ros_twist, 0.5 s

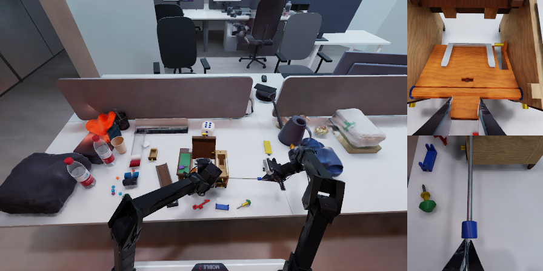R 385 -286 93, 3 71 -71, 100 -4 0, 0. L 380 16 107, 62 -2 -79, -3 -100 0, 30. Camera -57 29 865, 69 -2 -72, -2 -100 1

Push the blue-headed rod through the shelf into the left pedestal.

right_twist: {linear: {x: 0.000, y: 0.025, z: 0.006}, angular: {x: 0.00, y: 0.00, z: 0.00}}
right_gripper: {position: 0.000}
left_twist: {linear: {x: 0.000, y: 0.000, z: 0.000}, angular: {x: 0.00, y: 0.00, z: 0.00}}
left_gripper: {position: 0.015}
